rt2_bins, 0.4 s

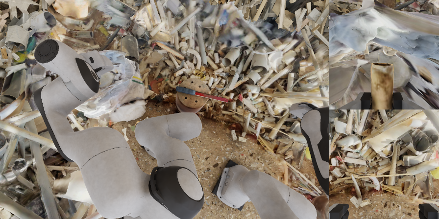R 325 -228 316, 0 -1 -100, 1 -100 1, 78. L 15 599 340, 10 2 -99, 85 -52 8, 22. Camera -45 218 1037, 15 9 -98, 53 -85 0

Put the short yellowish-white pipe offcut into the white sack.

0 128 128 128 128 128 128 0 129 129 104 128 128 128 204
